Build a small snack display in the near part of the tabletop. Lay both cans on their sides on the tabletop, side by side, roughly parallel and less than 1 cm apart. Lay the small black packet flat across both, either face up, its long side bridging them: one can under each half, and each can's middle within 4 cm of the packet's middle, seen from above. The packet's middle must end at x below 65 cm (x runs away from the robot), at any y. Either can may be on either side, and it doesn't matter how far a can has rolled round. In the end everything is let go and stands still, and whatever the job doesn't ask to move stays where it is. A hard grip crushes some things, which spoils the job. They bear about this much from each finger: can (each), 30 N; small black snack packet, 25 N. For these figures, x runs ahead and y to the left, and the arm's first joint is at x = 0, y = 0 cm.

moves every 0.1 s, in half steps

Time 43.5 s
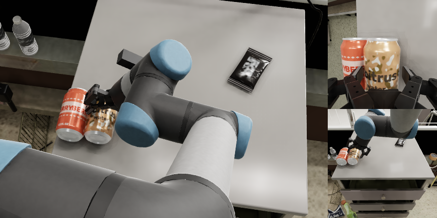C561 R466721367448585507584553490070

R502508500
R502508498
R502508498
R502506500
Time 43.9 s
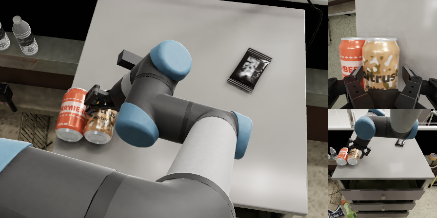C561 R466721367448585506584553490070

hold
hold
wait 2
R512482498
R522466498
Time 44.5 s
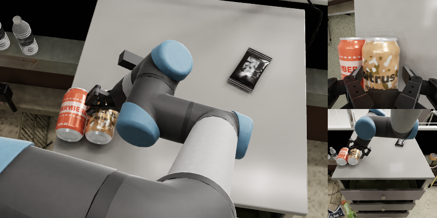C561 R467721367448585506584553489070

R553444511501504496515
R576436528500508490515
R608444549499512482514
R619458559498516478500
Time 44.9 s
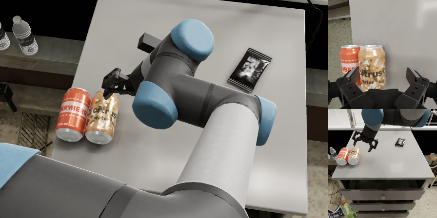C561 R481712372454588508587547485085

R631478567496518476500
R631488567496520476500
R631498567494518477500
R631500565494518477500
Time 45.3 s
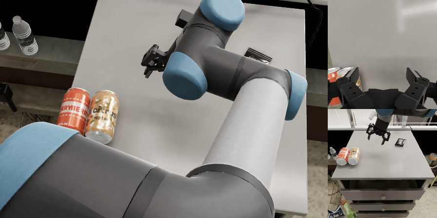C561 R505710384469594509591533473085

R631502565492518477500
R631502565492520477500
R631502565490520479500
R631502565490518479500
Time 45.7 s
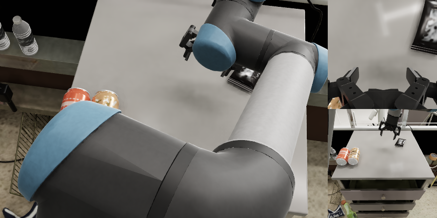C561 R528710395483598507590518461085

R630508563490518479500
R628514562490518477500
R611524554491516481500
R595530547491514485500
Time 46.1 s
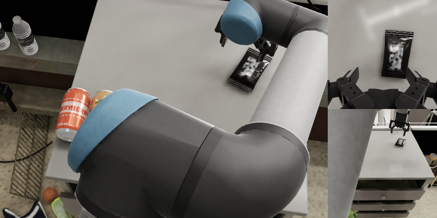C561 R550713406496600502588504452085

R562530530494510491500
R544526521497506494500
R518516509
R509508505
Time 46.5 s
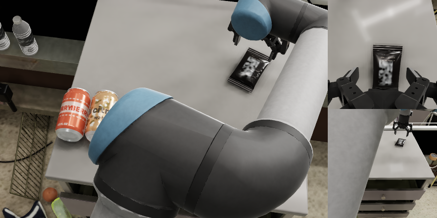C561 R557717410500600500586500449085

hold
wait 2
R498514486500502500500
R498528474500504500500
R497544468500506500500
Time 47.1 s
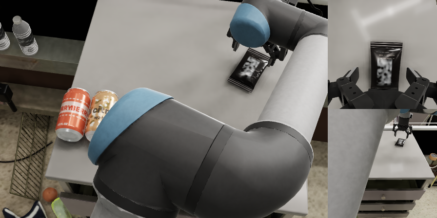C561 R557721407499600500585500448085

R500546476
R500538486
R501526494
R500512500
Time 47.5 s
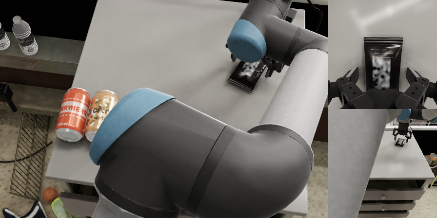C561 R557727404500600500585500447085

R500506500
hold
hold
R500502500500500500476
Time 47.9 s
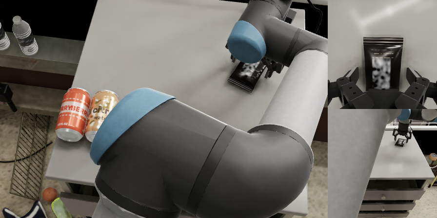C561 R557728404500600500585500447084

R500500500500500500476
R500500500500500500477
R500500500500500500491
R491482497500504500500
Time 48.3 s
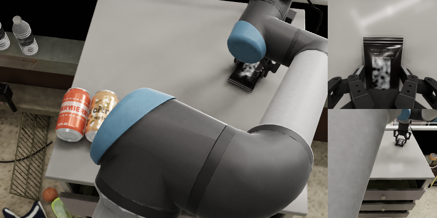C561 R557728404500600500584500446061

R481462493500506500500
R461422486500512500500
R446394483500516498500
R419384475500524498500
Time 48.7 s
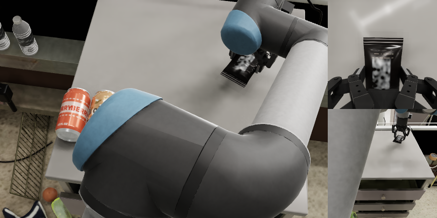C561 R550716401500600500580500439061

R402390470500528498500
R378422462502536500500
R367444459502540500500
R357472455502542500500
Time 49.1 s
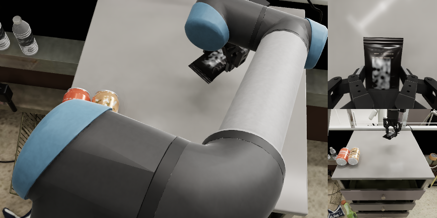C561 R530704394500600499564499423061

R357476455502542500500
R356482453502542500500
R356482453502542500500
R357484455502542500500
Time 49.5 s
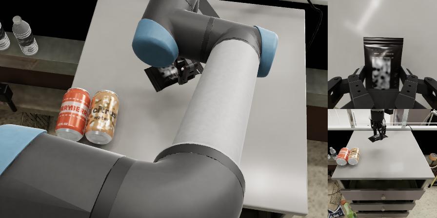C561 R505703386500600499541499409061

R356484453502542500500
R356484453502544500500
R354484454502542500500
R357486455502542500500
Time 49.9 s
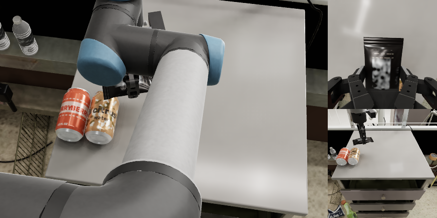C561 R479702377500600499515499401061

R359490455502542500500
R375498458502538500500
R390504464502532500500
R423506474502522500500
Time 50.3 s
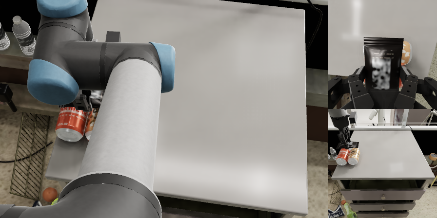C561 R458703370500600499492499400061

R444506483502516500500
R474500492502506500500
R485496496
R496494499
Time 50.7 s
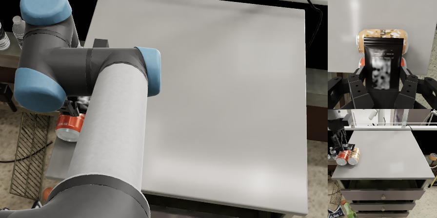C561 R454704368500600500488500401061

R496494501
R496494501
R496494501
R498494500
R498496500
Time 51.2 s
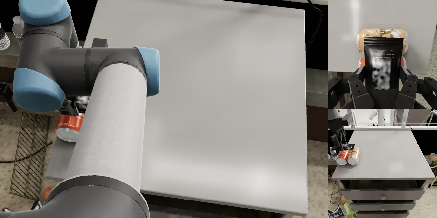C561 R454704368500600500488500401061

hold
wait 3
R510510498
R518522499
R524534498
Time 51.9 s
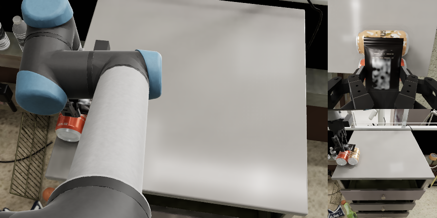C561 R455705368500600501488501401061

R522542498
R516538497
R508532499
R504520499
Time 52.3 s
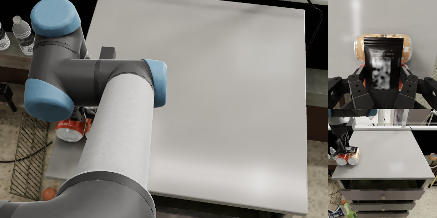C561 R457710368500600501488501401061

R504514497
R504510497
R504510497
R504508499
R504508499
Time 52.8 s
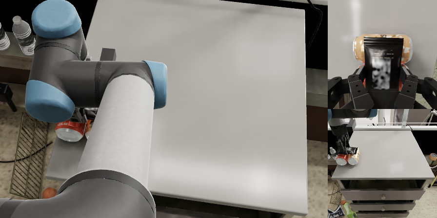C561 R457711368500600501488501401061

R502506500
R502504500
hold
hold
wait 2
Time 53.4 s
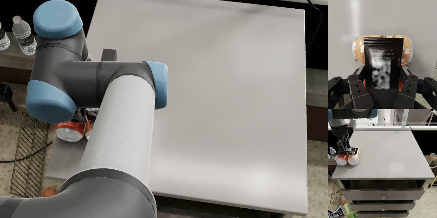C561 R457712368500600500488500401061

R500500500500500500521
R500500500500500500521
R500482500500500500520
R500466500500500500509
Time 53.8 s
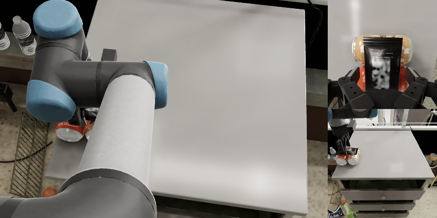C561 R457711368500600500488500401082

R500434500
R500412502
R500402502
R501408504
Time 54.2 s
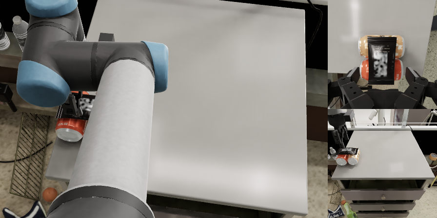C561 R457698367500600499488499401082

R500430502
R501444504
R500468502
R498480502
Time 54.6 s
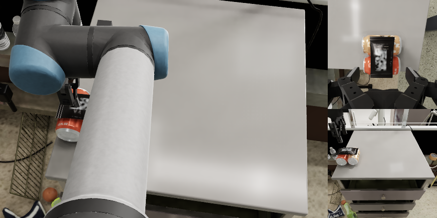C561 R457690368500600499488499401082

R500490502
R500490502
R500490502
R498490500
R498492500
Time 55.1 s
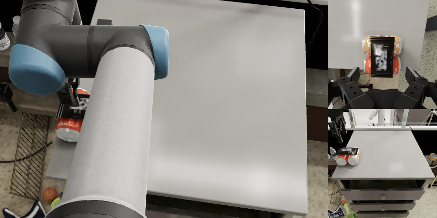C561 R457690368500600500488500401082

R498494500
hold
hold
hold
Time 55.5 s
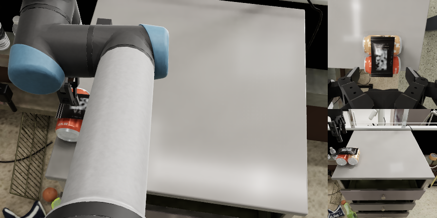C561 R457689368500600500488500401082

hold
hold
hold
hold
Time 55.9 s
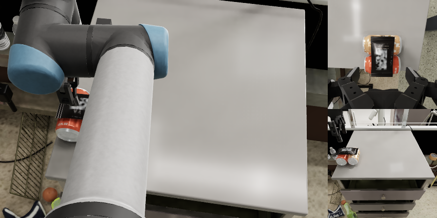C561 R457689368500600500488500401082

hold
hold
hold
hold
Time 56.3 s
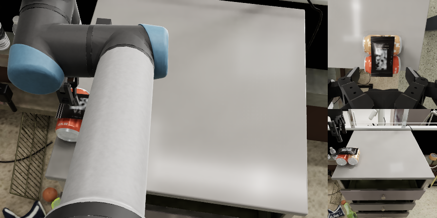C561 R457689368500600500488500401082

done
